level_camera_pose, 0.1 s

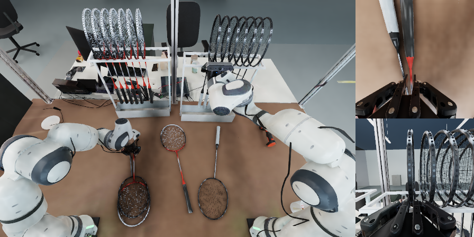R 201 507 755, 1 -2 100, 100 0 -1, 10. L -294 1086 432, 3 98 -22, 99 1 17, 20. Camera 1116, 2 81 58, 100 -3 0
R550627439501498600600500499010 L426772358503598478599501517020

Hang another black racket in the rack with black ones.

R550627439501498600600500499000 L427772357504598479599500517020
